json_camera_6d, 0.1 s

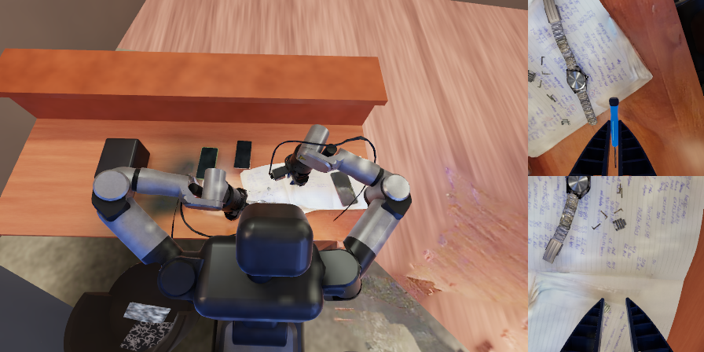R 113 14 1037, -17 39 91, -34 -89 32, 24. L -80 133 1003, 27 33 91, -35 91 -23, 8. Camera 1025, 1 -40 -91
{"right": {"position": [0.113, 0.014, 1.037], "rotation": [-0.925, 0.253, -0.282, -0.339, -0.886, 0.316], "gripper": 0.024}, "left": {"position": [-0.080, 0.133, 1.003], "rotation": [0.898, 0.254, -0.359, -0.347, 0.910, -0.227], "gripper": 0.008}}

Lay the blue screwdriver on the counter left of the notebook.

{"right": {"position": [0.106, 0.012, 1.038], "rotation": [-0.868, 0.450, -0.212, -0.497, -0.808, 0.318], "gripper": 0.023}, "left": {"position": [-0.109, 0.132, 1.010], "rotation": [0.949, 0.090, -0.304, -0.175, 0.948, -0.265], "gripper": 0.000}}
